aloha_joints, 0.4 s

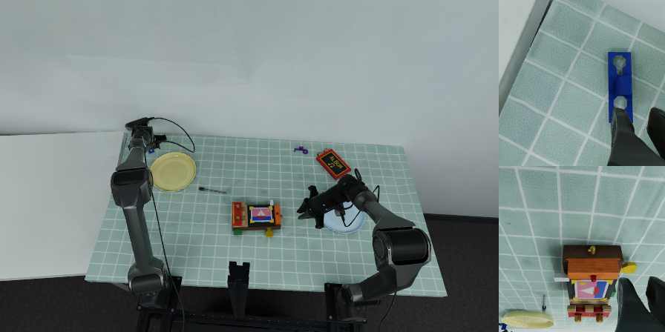R joints 8 92 -50 37 56 66, 251 -152 103, -6 49 -87, -99 -11 1, 15. L joints 14 132 -103 10 38 -22, 535 453 44, 40 23 -89, 45 -89 -3, 23. Camera -141 30 1025, 53 1 -85, 6 -100 3
[0.239, 2.311, -1.790, 0.174, 0.663, -0.384, 0.23, 0.146, 1.603, -0.864, 0.649, 0.985, 1.151, 0.15]

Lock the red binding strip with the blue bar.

[0.246, 2.293, -1.811, 0.163, 0.664, -0.383, 0.22, 0.146, 1.603, -0.864, 0.649, 0.985, 1.151, 0.16]
